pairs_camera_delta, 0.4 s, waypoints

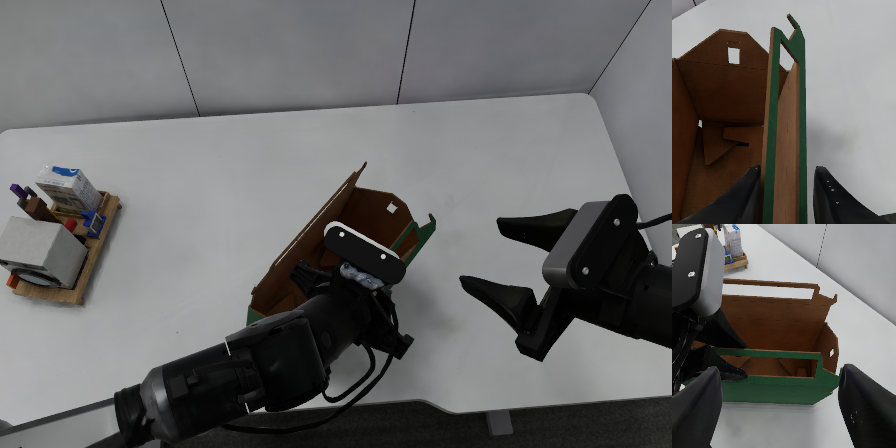R 143 30 481, -68 -24 70, 58 -75 31, 60. L 41 77 612, 39 -14 91, 80 54 -26, 25. Camera 845, 0 -45 -89

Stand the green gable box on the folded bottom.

R: position x=+1 y=+1 z=-3 rotation rx=+0.6 ry=+0.1 rz=+0.1 grip=-1 | L: position x=+18 y=+10 z=-4 rotation rx=-0.2 ry=+1.2 rz=-0.7 grip=+1
